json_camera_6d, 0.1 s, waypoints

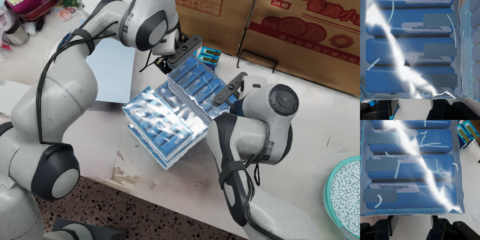R 156 -11 983, -16 8 98, 73 -66 17, 53. L -7 -174 1040, 16 45 88, -73 65 -20, 53. Camera 1237, 0 -28 -96
{"right": {"position": [0.156, -0.011, 0.983], "rotation": [-0.663, -0.747, -0.052, 0.731, -0.660, 0.171], "gripper": 0.053}, "left": {"position": [-0.007, -0.174, 1.040], "rotation": [0.663, 0.610, -0.434, -0.731, 0.651, -0.203], "gripper": 0.053}}

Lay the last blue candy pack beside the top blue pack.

{"right": {"position": [0.085, -0.025, 0.978], "rotation": [-0.649, -0.750, -0.131, 0.731, -0.662, 0.164], "gripper": 0.053}, "left": {"position": [-0.012, -0.131, 1.024], "rotation": [0.648, 0.566, -0.510, -0.726, 0.661, -0.189], "gripper": 0.053}}
